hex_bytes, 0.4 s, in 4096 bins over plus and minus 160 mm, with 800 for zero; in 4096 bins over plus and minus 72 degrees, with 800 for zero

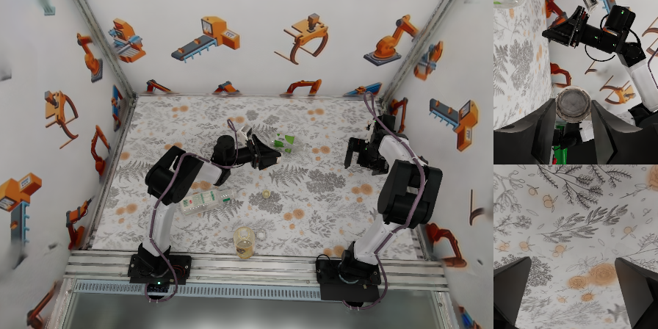R 419 896 488, 9 95 31, 96 0 -28, 96. L 96 818 493, 96 3 27, 2 -100 4, 39. Camera 942, -1 87 49, 100 1 0

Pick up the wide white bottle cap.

8008008008008008000007FF7EB7FE8057FD7FFA74
